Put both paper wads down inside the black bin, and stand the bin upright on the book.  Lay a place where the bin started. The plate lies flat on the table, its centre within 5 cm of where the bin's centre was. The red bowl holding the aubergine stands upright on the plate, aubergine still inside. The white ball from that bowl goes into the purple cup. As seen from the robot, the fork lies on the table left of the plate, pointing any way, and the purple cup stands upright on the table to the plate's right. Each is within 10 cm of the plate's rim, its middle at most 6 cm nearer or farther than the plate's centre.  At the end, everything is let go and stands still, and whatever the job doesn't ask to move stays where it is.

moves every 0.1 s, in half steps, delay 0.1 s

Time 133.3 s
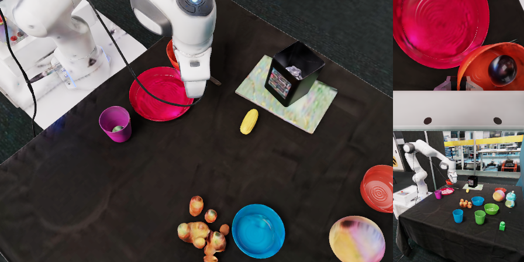C562 R496667384495598521511522403003e406562426

R422500439503494497500
R424510441503494497500
R432532451501494498500
R443548460501494498500
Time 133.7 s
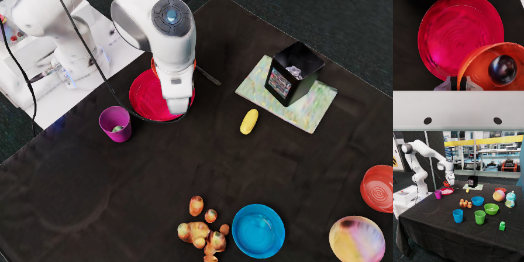C562 R486667373495598522511522403003e404562425

R460546478501494496500
R475554486501494496500
R486554494501494496500
R490554495501496496500
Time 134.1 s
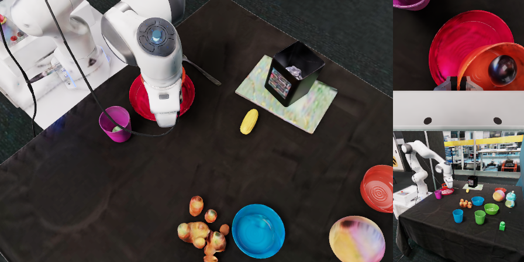C562 R480673368495597522511523403003e405562424

R493548496501496496500
R493540498500496494500
R496534501500496494500
R497528503502498493500
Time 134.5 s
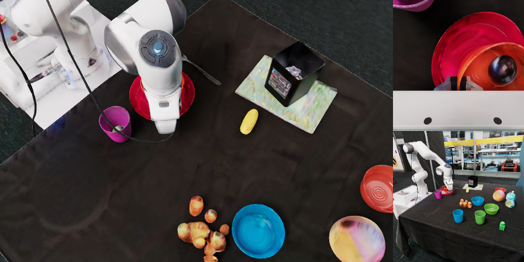C562 R479679367494597522512522403003e408562421

R497526505502498493500
R497526505502498491500
R498528507502498491500
R498524509502498491500
